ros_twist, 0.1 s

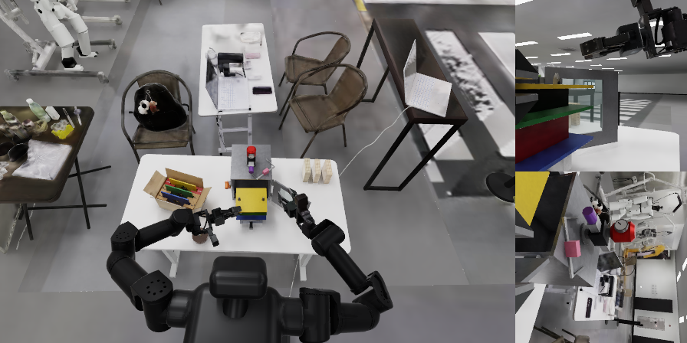R 532 -159 259, 85 46 -24, 48 -88 2, 44. L 468 54 176, 41 -91 0, 0 0 -100, 16. Camera -106 -48 1380, 56 2 -83, 6 -100 2

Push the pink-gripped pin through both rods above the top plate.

right_twist: {linear: {x: 0.137, y: 0.082, z: 0.033}, angular: {x: -0.09, y: 0.17, z: 0.29}}
right_gripper: {position: 0.045}
left_twist: {linear: {x: -0.052, y: 0.039, z: -0.001}, angular: {x: 0.00, y: 0.00, z: 0.00}}
left_gripper: {position: 0.016}
